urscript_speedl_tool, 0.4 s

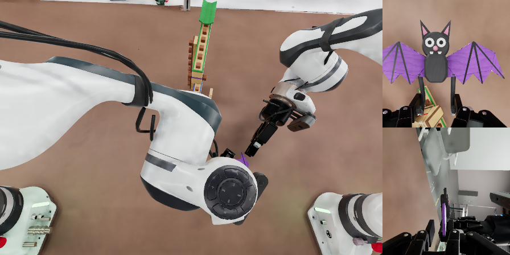R 198 595 162, -56 24 -79, -8 -97 -23, 25. L 87 616 107, 8 97 24, -58 24 -78, 53. Camera 790, 3 93 37, 100 -3 0

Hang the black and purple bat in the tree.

speedl(in_tool([-0.001, 0.002, 0.017, 0.00, 0.00, 0.00]), a=5) # right
rq_move(182) # right
speedl(in_tool([0.000, -0.001, 0.000, 0.00, 0.00, 0.00]), a=5) # left
rq_move(217) # left
